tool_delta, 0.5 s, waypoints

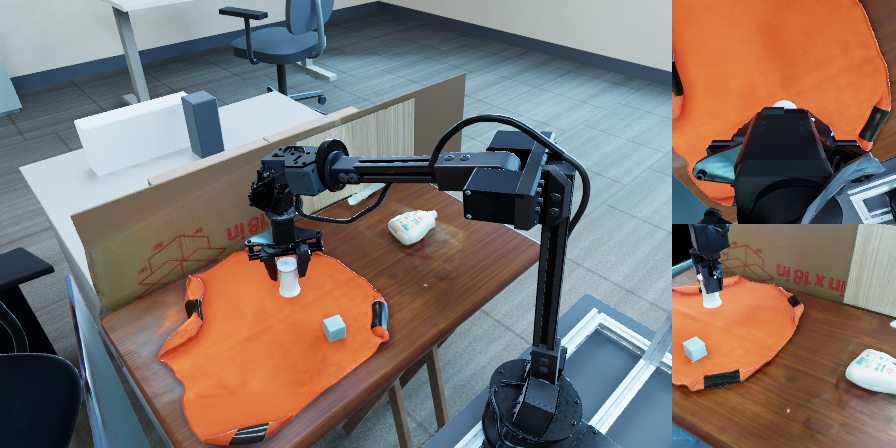R -68 434 476, 0 100 0, 98 -1 20, 28. Camera 521, 0 60 80, 100 1 0

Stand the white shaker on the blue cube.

R451550504500500533472
